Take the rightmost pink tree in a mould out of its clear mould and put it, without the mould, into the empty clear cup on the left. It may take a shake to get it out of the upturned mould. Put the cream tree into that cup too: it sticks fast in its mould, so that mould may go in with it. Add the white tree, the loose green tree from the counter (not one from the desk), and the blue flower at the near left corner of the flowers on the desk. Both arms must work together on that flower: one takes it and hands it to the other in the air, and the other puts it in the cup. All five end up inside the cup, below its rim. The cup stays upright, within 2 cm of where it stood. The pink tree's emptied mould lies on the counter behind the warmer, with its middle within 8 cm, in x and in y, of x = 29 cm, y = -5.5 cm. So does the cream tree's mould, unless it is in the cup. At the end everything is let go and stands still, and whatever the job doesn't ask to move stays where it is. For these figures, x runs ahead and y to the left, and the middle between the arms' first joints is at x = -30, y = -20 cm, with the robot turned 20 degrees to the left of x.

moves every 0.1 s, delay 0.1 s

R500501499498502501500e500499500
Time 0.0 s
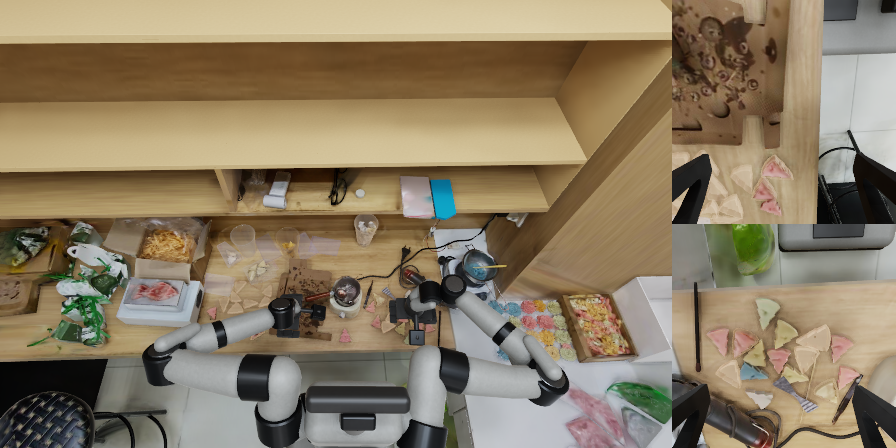C557 R557795354502600495400502503089e615727298 L465803355501600499498499400089e408716303

R500504496494508505500e500496499
R501508494487518510500e500493498
R504511495483528514500e500489497
R510514499480537516500e500486495
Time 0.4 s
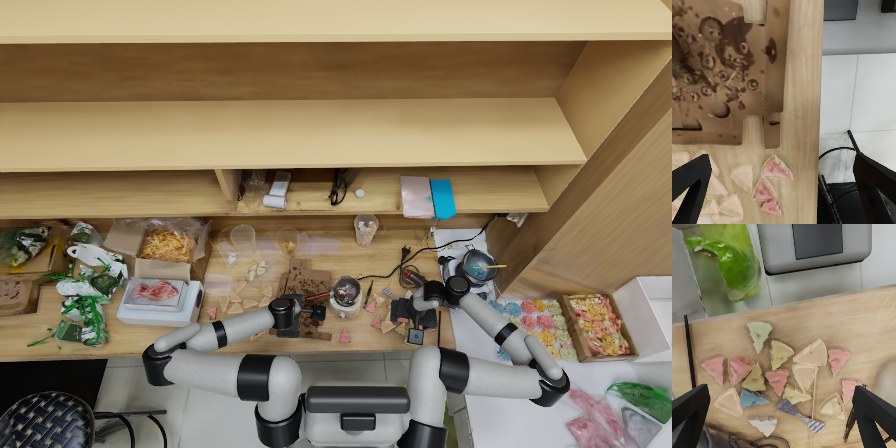C557 R557799351490598481402494521089e615726297 L465803355501600499498499400089e408716303

R519514506480545516500e499483494
R535517514482552512500e499482493
R554520520485558508500e499480491
R575524519487561503500e498480490
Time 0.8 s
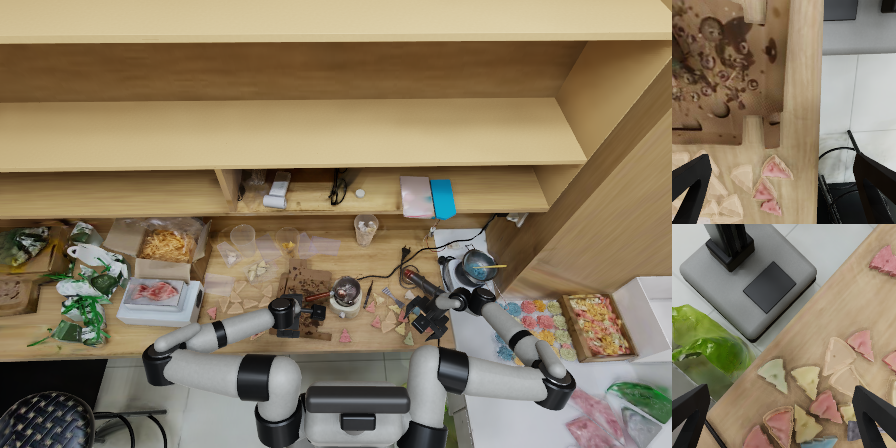C557 R566807352453584474440492580089e615720295 L465803355501600499498499400089e408716303

R597526512490562497500e497481489
R611521503493559491500e497481489
R618515489495554487500e497482489
R614508478497548485500e497484489
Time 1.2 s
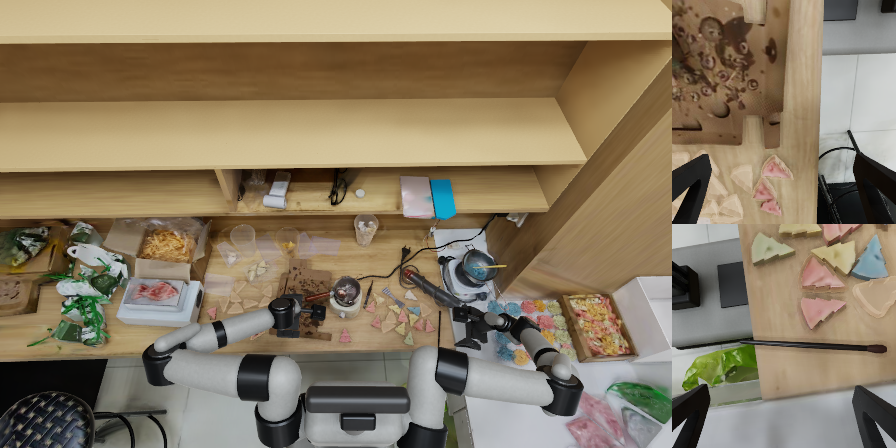C557 R605819353449586506523507597089e614714291 L465803355501600499498499400089e408716303

R599501471498539485500e497487491
R576497472498528487500e497490493
R545496482499517492500e498494496
R517494500502506497500e499498498
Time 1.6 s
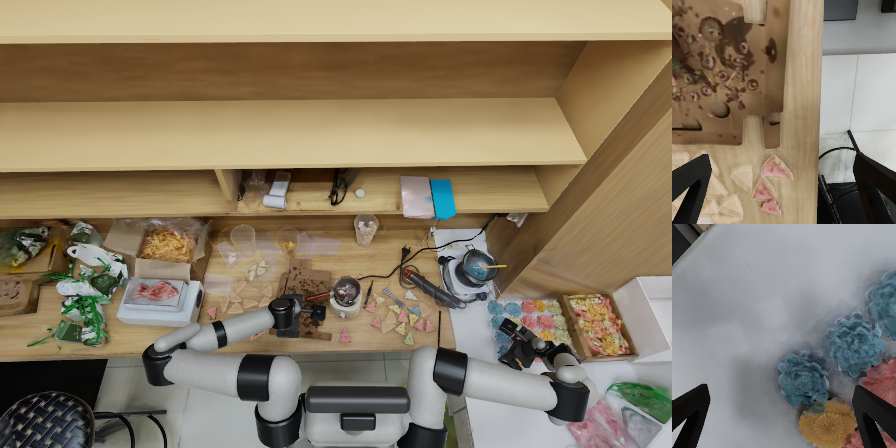C557 R642821340474594520568503573089e613709287 L465803355501600499498499400089e408716303

R502495509
R500496508
R499498505
R500497505
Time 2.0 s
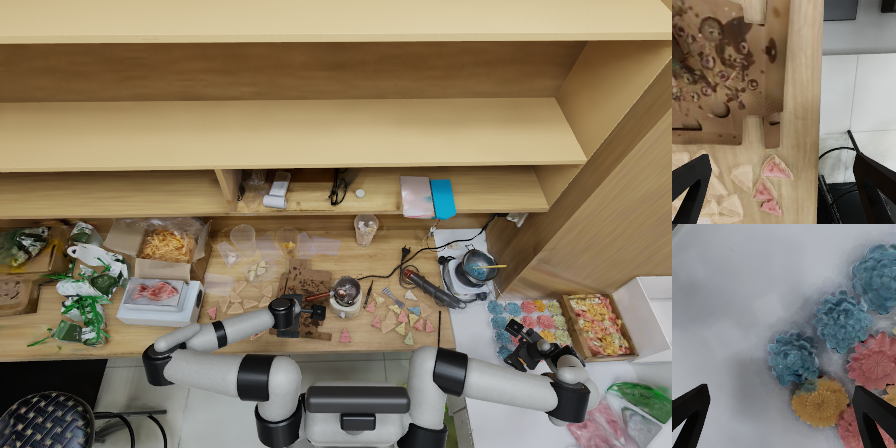C557 R645820340476595522570502571089e613708287 L465803355501600499498499400089e408716303

R500497505
R499498504
R500499503
R500499503
hold
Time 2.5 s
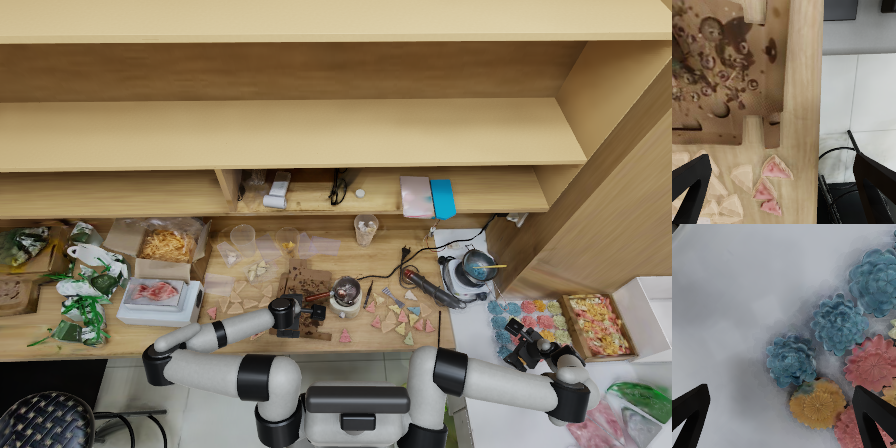C557 R645820341476594522570501571089e613708287 L465803355501600499497499400089e408717304

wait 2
L505501501500502499500e501502502
L517504503500507498500e503508509
L536507504500515495500e507517517
L555510502499522493500e512526525
L568511498498528493500e518532531
L578510494500532493500e524537535
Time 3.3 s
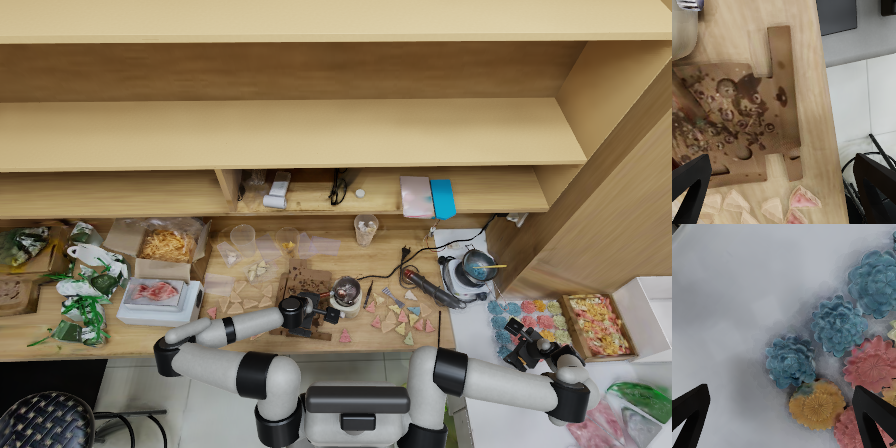C557 R644820341476594523570501571089e613708287 L481805357507600499475500403089e412723311

L584506490501535493500e531539535
L587502484503537494500e537540534
L585497482506537496500e542539531
L581492478507537497500e546537527
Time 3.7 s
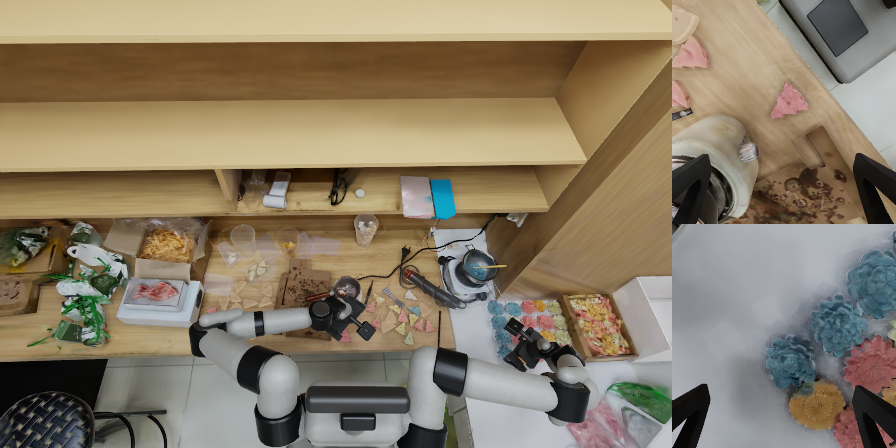C557 R644820341476594523570501571089e613708287 L513807354513599498432507427089e424738324

L574488479509534498500e547532522
L566485482511529499500e547527518
L557484484512524500500e544522513
L546483487511519500500e538516509
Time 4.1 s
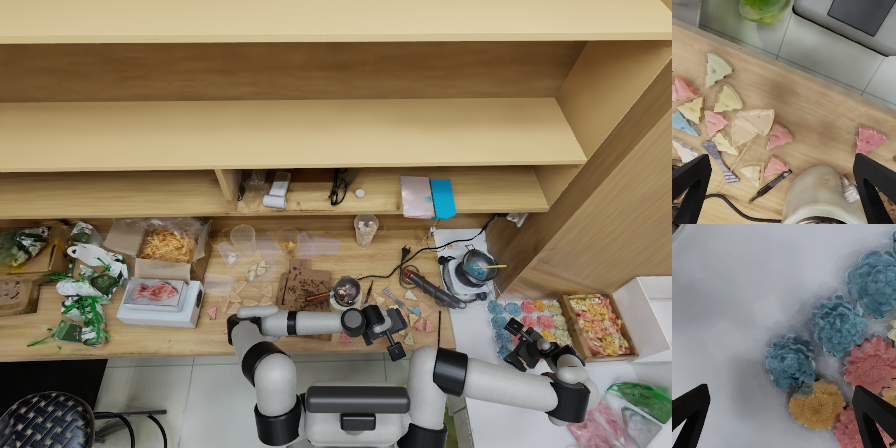C557 R644820341476594523570501571089e613708287 L541802347514599506407516466089e441749333

L534486490508514500500e528511506
L520492494505508500500e517506503
L507499497502503500500e507503501
L500502499
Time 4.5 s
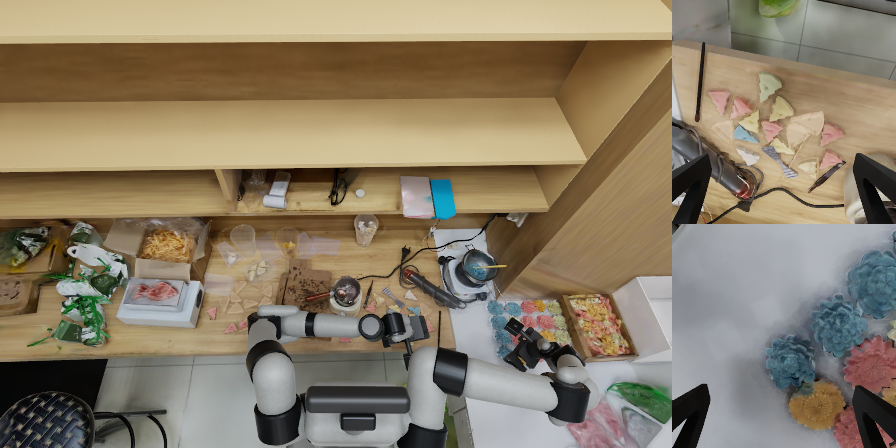C557 R644820341476594523570501571089e613708287 L553796344517598514403519484089e452753335

L499502500
L499502500
L499502500
L499502500
L499502500
L499502500
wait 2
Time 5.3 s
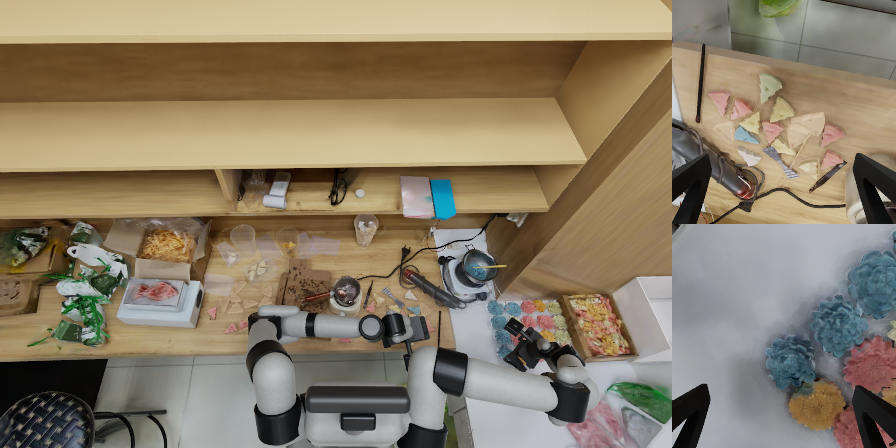C557 R644820341476594523570501571089e613708287 L553797344517598514403519484089e452754335

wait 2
L501503499500501501500e502499501
L505509497498502502500e507496503
L510517494496504502500e513493506
L516522492496506502500e520488509
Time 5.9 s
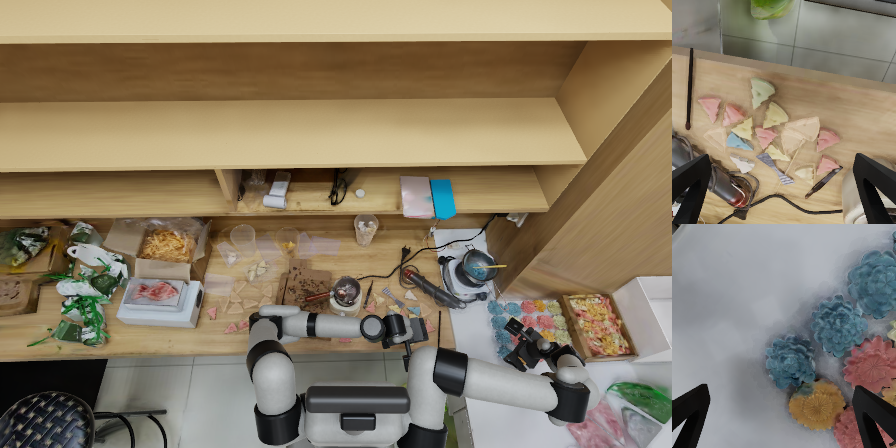C557 R644820341476594523570501571089e613708287 L553801343513598512402515485089e454753336

L517528492495506504500e526485510
L517531494494505505500e531482510
L517531498495504504500e533480509
L514530502496503504500e534478508
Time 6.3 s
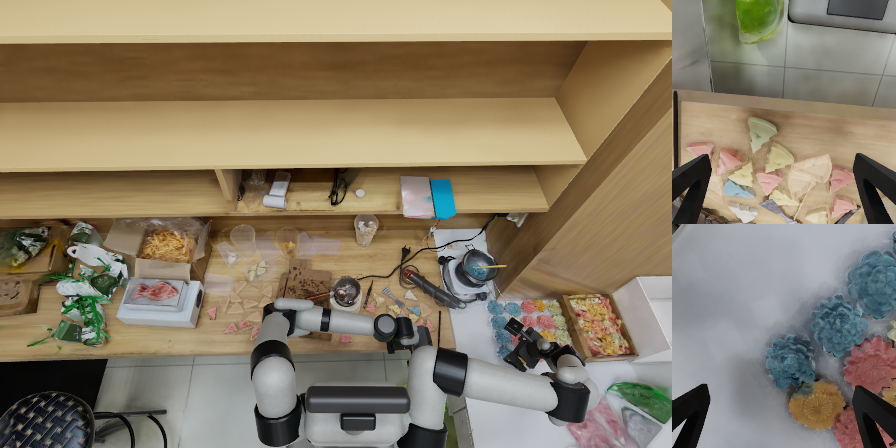C557 R644820341476594523570501571089e613708287 L558815340507600502401507490089e463748339

L512526508497501504500e535477506
L511521515499499503500e534476503
L511515518501497502500e532478501
L511510520502497501500e529480499
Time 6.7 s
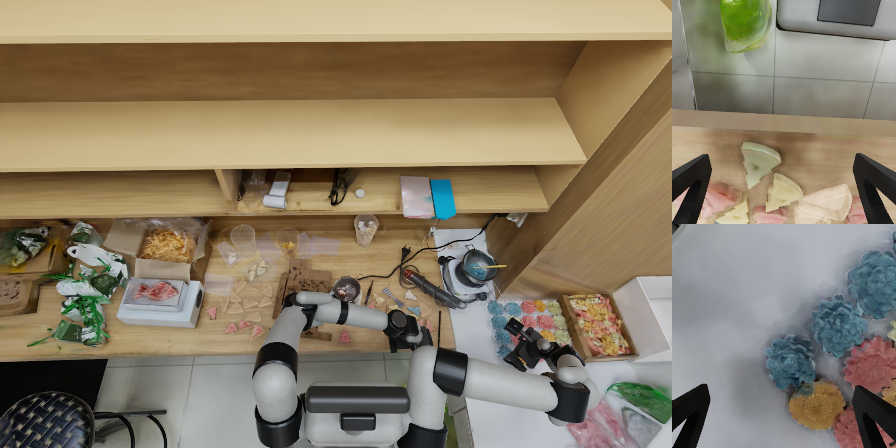C557 R644820341476594523570501571089e613708287 L560827344500600498401500490089e476740341

L511505520502497499500e525483498
L509501517502497499500e519486498
L507498510e512491498
L506497503e506496499
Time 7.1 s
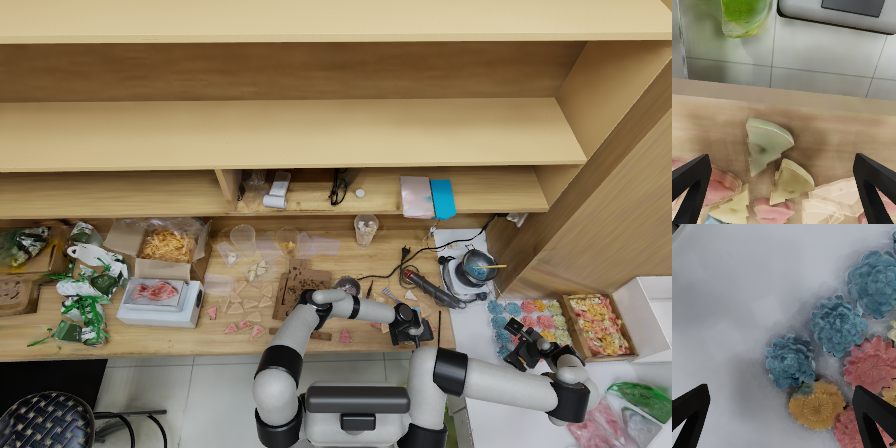C557 R644820341476594523570501571089e613708287 L562831352499600500401499485089e484734340

L505497499
L504498499
L503498499
L503498499
L504498499
L503498499
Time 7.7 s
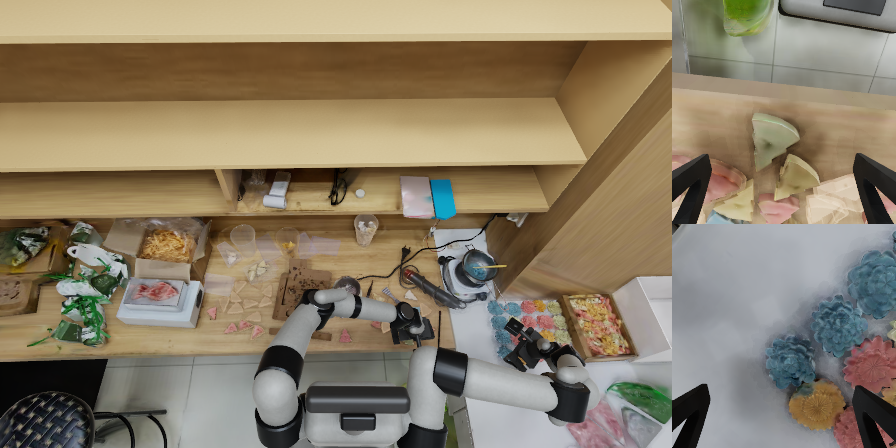C557 R644820341476594523570501571089e613708287 L562830352499600500401499485089e485733340

L502499499
hold
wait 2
L501501501501500500495
L502503503501500500495
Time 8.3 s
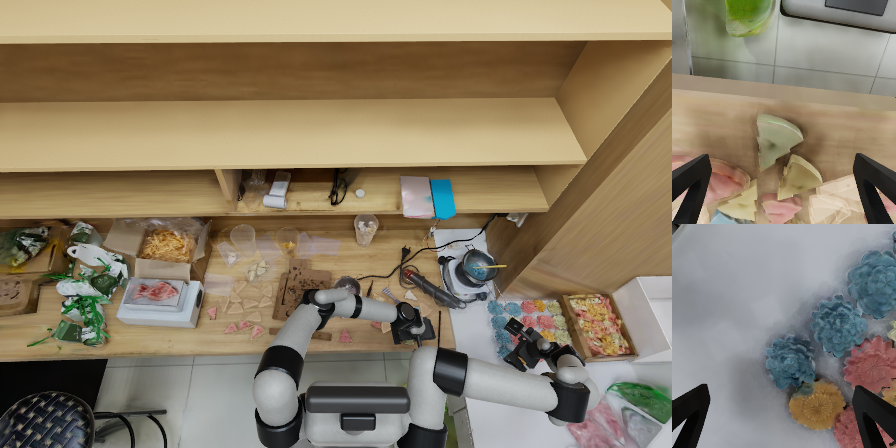C557 R644820341476594523570501571089e613708287 L563830352499600500401499485088e486733340

L501506502500500500492
L500509501500499500492
L500511499500500500492
L501512499500500499492
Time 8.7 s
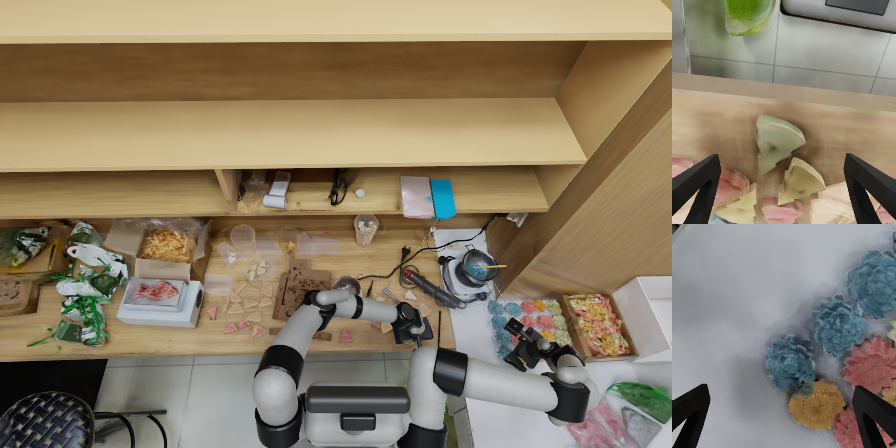C557 R644820341476594523570501571089e613708287 L563832353499600500401499484076e487735340

L501511500500500499492
L500511499500500500492
L501509500500501500492
L501508499500501500492
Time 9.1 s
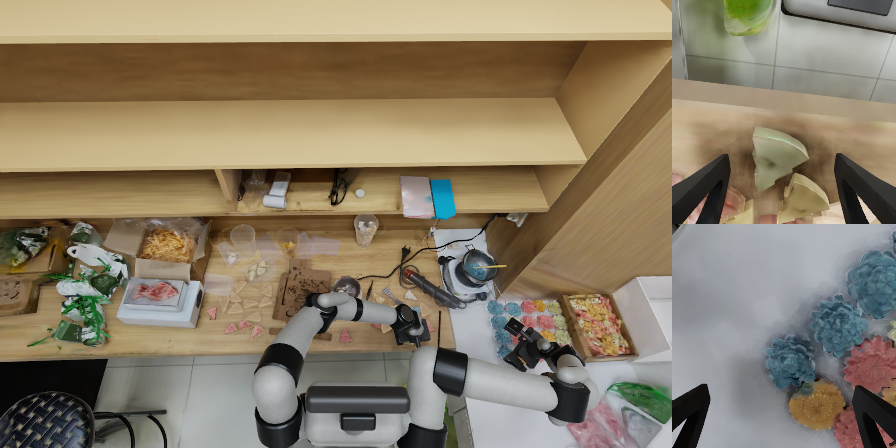C557 R644820341476594523570501571089e613708287 L563836353500600500401500484063e487737339

L501505499500500500492
L500504499500500500492
L501502501500500500492
L500502501501500500492
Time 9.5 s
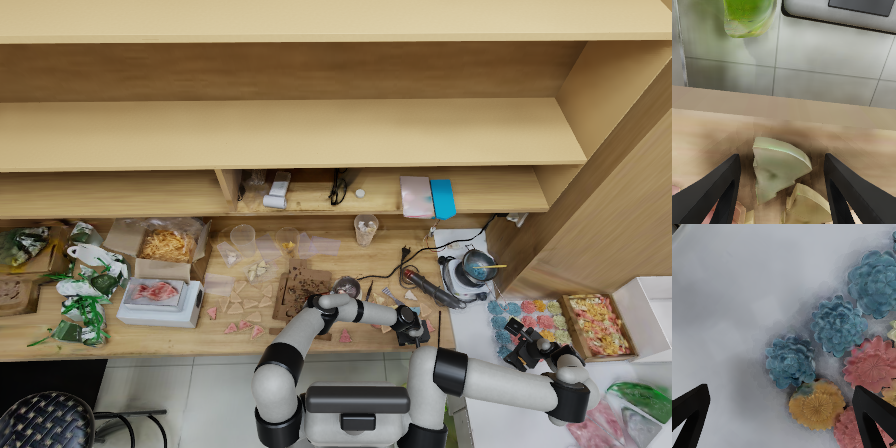C557 R644820341476594523570501571089e613708287 L564838353500600500401500484051e488738339

L499502500500500500492
L499502500500500500492
L500501500500500500492
L500501499500500500492
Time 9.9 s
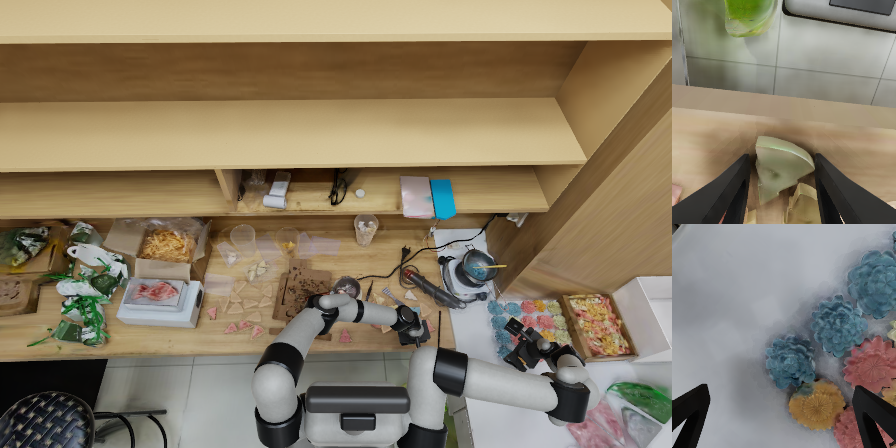C557 R644820341476594523570501571089e613708287 L564838353500600500401500485038e488738339

L499493500500500500492
L499484500500500500492
L499470502501500500492
L500459504501499501495
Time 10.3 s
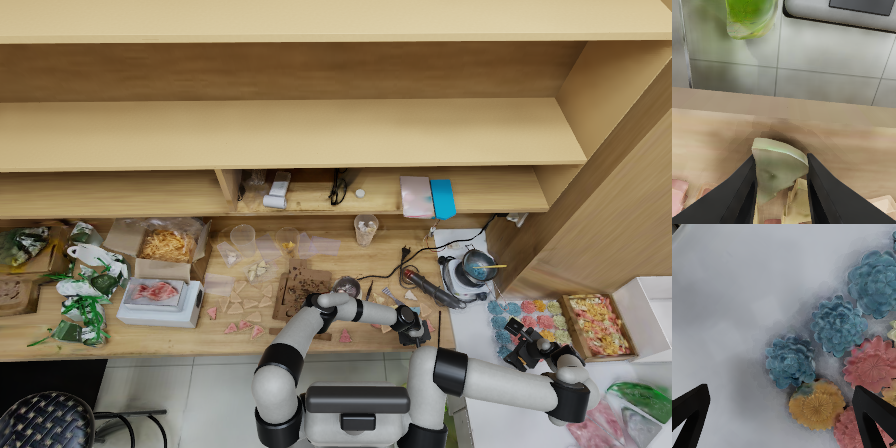C557 R644820341476594523570501571089e613708287 L564834352501600500401501486030e487736340

L499454504501499501495
L498452504501499501506
L496452504
L496452505
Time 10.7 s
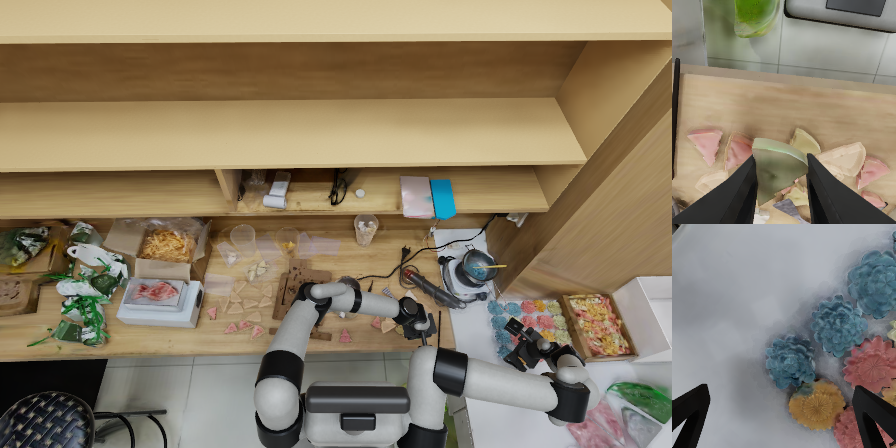C557 R644820341476594523570501571089e613708287 L565816351501600500401501486029e483725341

L497471504
L497490504
L496501501
L497501500
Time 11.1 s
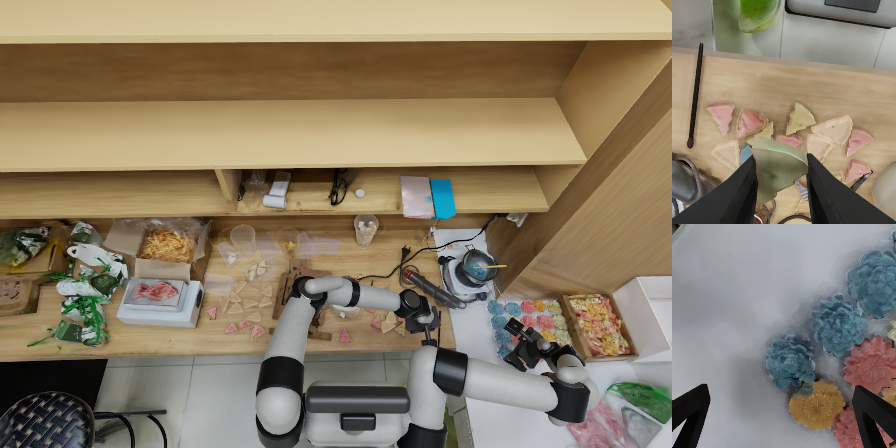C557 R644820341476594523570501571089e613708287 L565806353501600501401501486029e481718342

L498500500
hold
hold
hold
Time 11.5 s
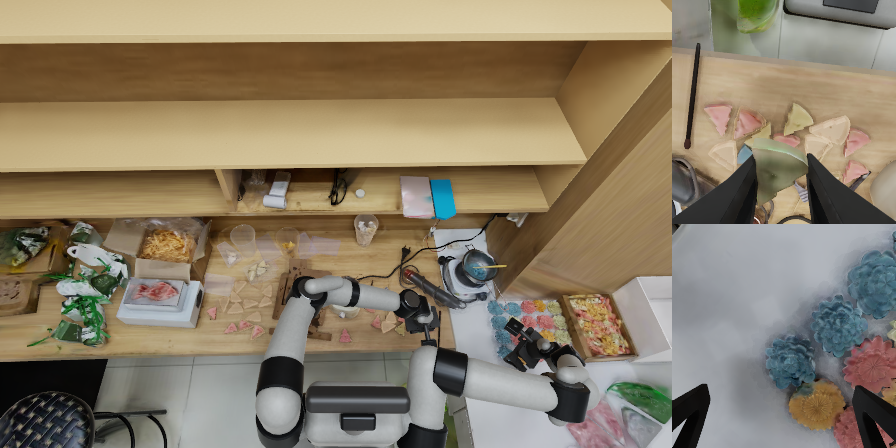C557 R644820341476594523570501571089e613708287 L564806353500600501401500485029e481718342

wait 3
L500499505499497498500e497501501
L498498521497488494500e491501502
L495495545496476488500e482502503
L486493573496464483500e474504504
L469492596497454480500e466505503
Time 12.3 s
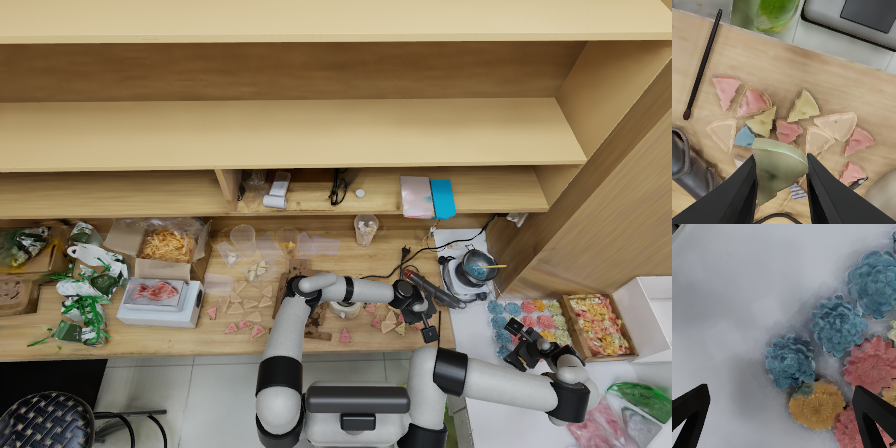C557 R644820341476594523570501571089e613708287 L563804363512599497407510463029e476719342

L445492615499446479500e461506502
L415491625502439480500e457506500
L380492626504435482500e454506497
L416498573503461491500e471504497
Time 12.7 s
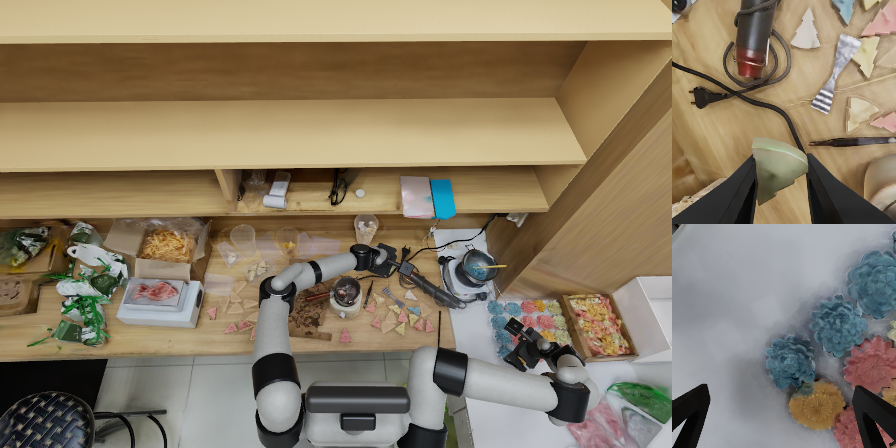C557 R644820341476594523570501571089e613708287 L539799409538591518467531411029e462720343

L398500563504460494500e472503495
L371495562506449491500e468504493
L389496549505461496500e474501493
L361502533504459501500e470500490
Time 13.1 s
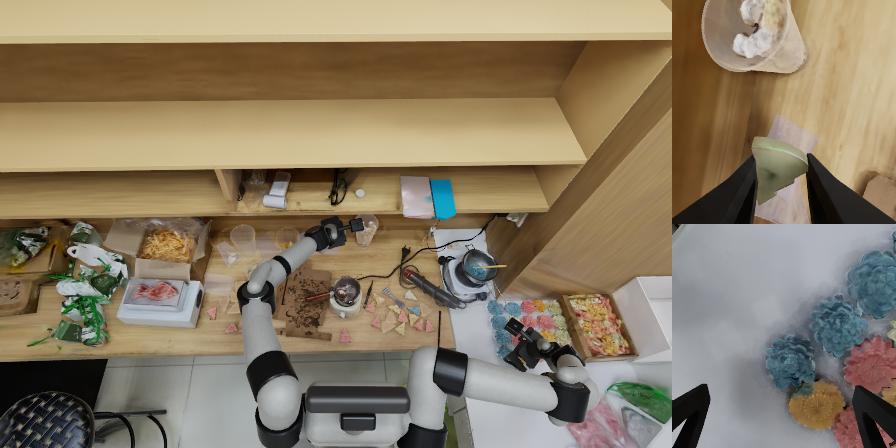C557 R644820341476594523570501571089e613708287 L494796437528585545530537412029e450722341

L362500516505455497500e472502490
L339495505506450499500e469500487
L386498496502469503500e478499490
L417500487500476502500e484501492
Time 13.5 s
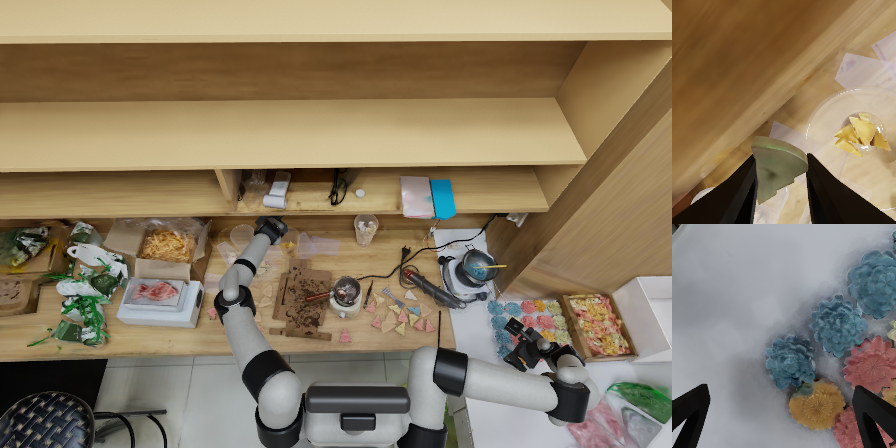C557 R644820341476594523570501571089e613708287 L437795443496581558575541448029e438721336

L443499488502479499500e490502495
L444497488502482501500e491500495
L462500490500491503500e494500496
L491500498
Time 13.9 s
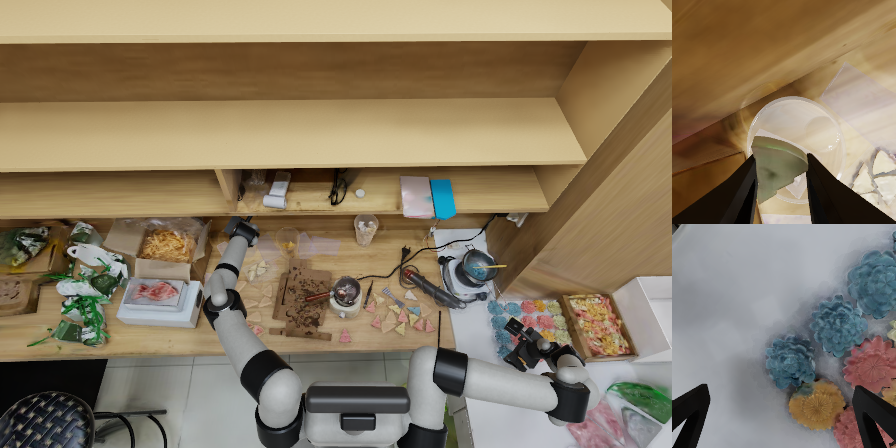C557 R644820341476594523570501571089e613708287 L414794438481581556585542469029e433721334

L507500503
L505500502
L502500502
L502500502
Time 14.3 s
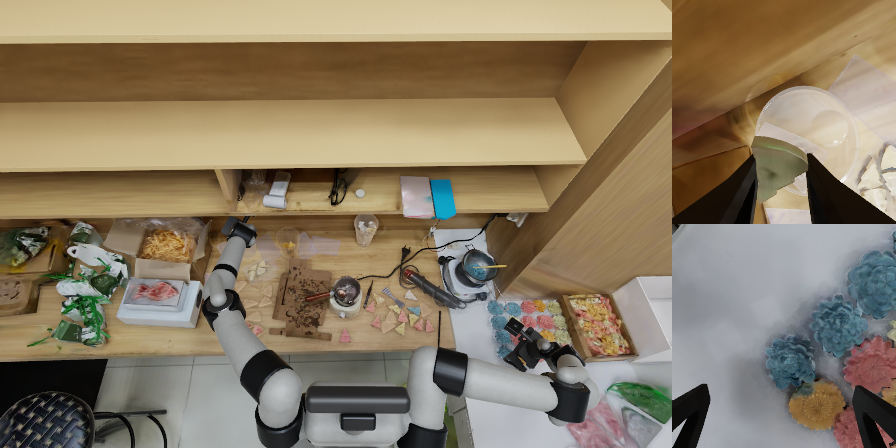C557 R644820341476594523570501571089e613708287 L413795438481581556585542469029e433721334

L502500501
hold
hold
hold
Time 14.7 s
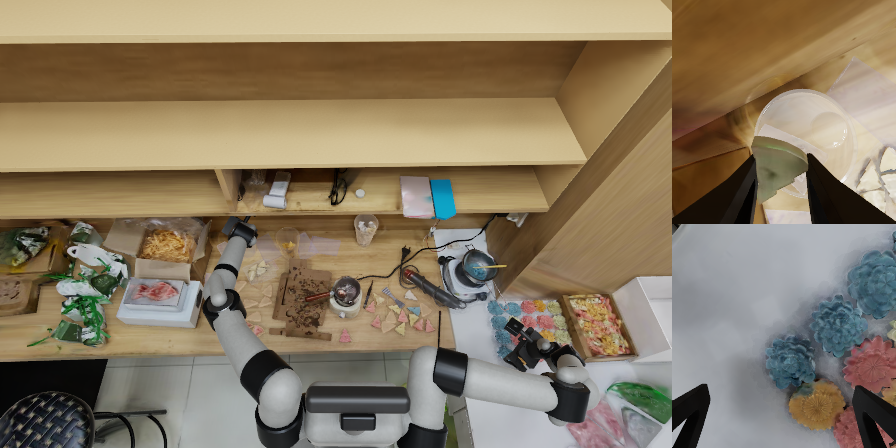C557 R644820341476594523570501571089e613708287 L414795438481581556585542469029e435721335

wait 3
L498511504495500498500
L497522507490500496500
L502528506490500496500
L512530505491502496500
L514529502494502497500
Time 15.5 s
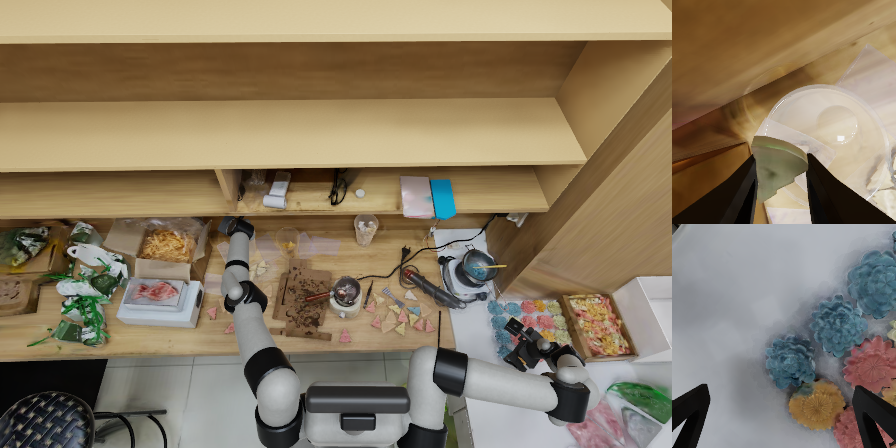C557 R644820341476594523570501571089e613708287 L410800441482586548587537467029e444725341

L503528496497500499500
L498520493498499500514
L499507497499500500506
L500496502
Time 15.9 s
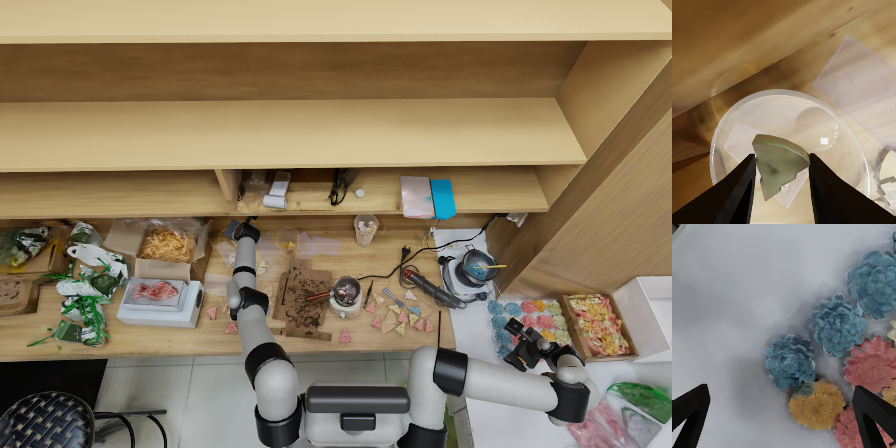C557 R644820341476594523570501571089e613708287 L412809440485588544587533465036e444734342

L500495503
L501497502
L501498501
hold
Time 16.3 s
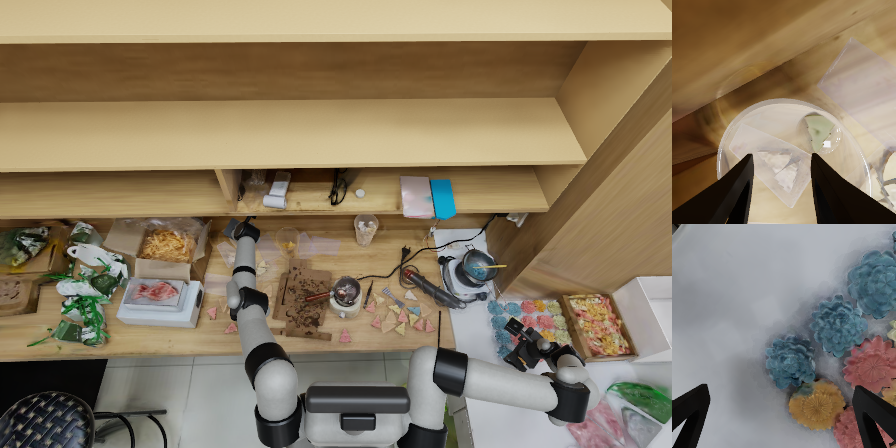C557 R644820341476594523570501571089e613708287 L412808441484588545587534465036e444733342

L500489500502500500500
L499478501505500501500
L494472502505504505505
L489473502502508507505
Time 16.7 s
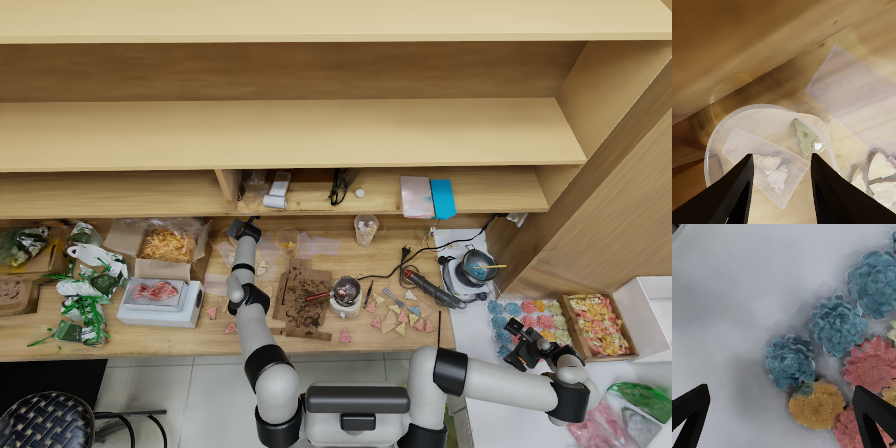C557 R644820341476594523570501571089e613708287 L415806440485587547586535463036e445729341

L491483499499511507510
L497491499496514507508
L501494498495515507511
L500492499495515508508
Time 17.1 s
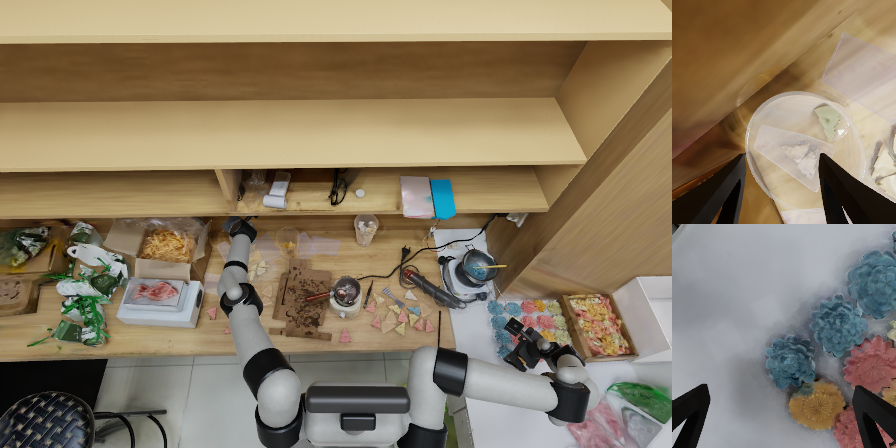C557 R644820341476594523570501571089e613708287 L413800440484587547575542448047e442723339

L499491499495515507511
L497492498495515507508
L498495499498509504505
L499498500500503502500
